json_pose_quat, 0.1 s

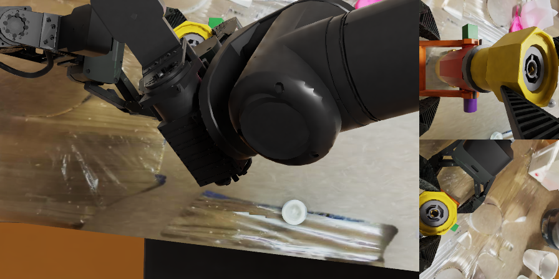R 308 3 159, 43 28 -86, 53 -85 -1, 60. L 309 34 29, -7 -69 -72, -100 10 0, 78. Camera 146 -210 901, 8 25 -96, 2 -97 -25
{"right": {"position": [0.308, 0.003, 0.159], "rotation": [0.079, -0.927, -0.265, -0.253], "gripper": 0.060}, "left": {"position": [0.309, 0.034, 0.029], "rotation": [0.278, 0.623, -0.686, 0.253], "gripper": 0.078}}

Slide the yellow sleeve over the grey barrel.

{"right": {"position": [0.307, 0.004, 0.155], "rotation": [0.078, -0.928, -0.265, -0.251], "gripper": 0.020}, "left": {"position": [0.309, 0.034, 0.030], "gripper": 0.037}}
